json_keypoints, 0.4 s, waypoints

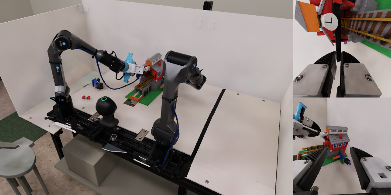R 402 -127 314, 56 79 -24, 82 -51 25, 70. L 386 101 276, 85 12 -51, -50 -8 -86, 13. Camera -543 -509 840, 71 40 -57, 49 -87 0
{"right": {"points": [333.9, -221.2, 343.2, 364.8, -103.7, 302.5, 438.4, -149.4, 325.0]}, "left": {"points": [283.7, 86.6, 337.3, 377.7, 99.4, 262.0, 394.4, 102.1, 290.6]}}

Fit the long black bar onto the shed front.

{"right": {"points": [333.9, -221.2, 343.2, 364.5, -103.7, 302.3, 438.4, -149.4, 324.9]}, "left": {"points": [304.4, 112.0, 341.2, 398.3, 107.2, 265.4, 413.0, 106.3, 288.6]}}
